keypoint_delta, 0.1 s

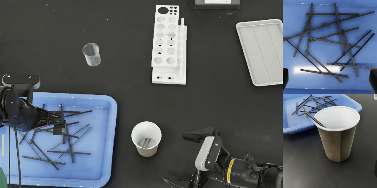R 59 786 262, -83 40 39, 43 2 90, 97. L -274 734 327, 1 97 23, 100 0 -6, 97. Camera 862, -3 87 48, 100 4 0

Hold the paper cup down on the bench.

R500499500500500502501499502 L500500500
